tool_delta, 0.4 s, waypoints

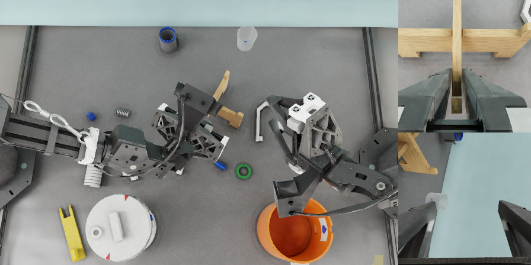R 125 567 198, -59 43 68, -21 -90 39, 55. L 7 732 245, 35 70 62, 87 0 -49, 7. Camera 810, 0 96 28, 100 0 0

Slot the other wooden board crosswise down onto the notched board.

R500500500500500500499 L490501508499500500493
